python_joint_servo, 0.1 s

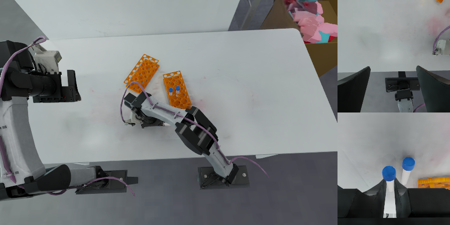R joints 52 129 102 -69 3 -36, 254 -1 37, -2 -12 -99, 100 -2 -2, 13. L joints 10 86 111 -87 4 11, 280 326 314, 48 1 -88, -2 -100 -2, 87. Camera -5 -40 852, 36 0 -93, -4 -100 -2
right.servo_j([0.915, 2.245, 1.782, -1.213, 0.056, -0.633])
right.gripper.move(0.013)
left.servo_j([0.180, 1.505, 1.938, -1.514, 0.077, 0.187])
left.gripper.move(0.087)

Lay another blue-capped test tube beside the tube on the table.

right.servo_j([0.922, 2.263, 1.787, -1.215, 0.080, -0.640])
right.gripper.move(0.000)
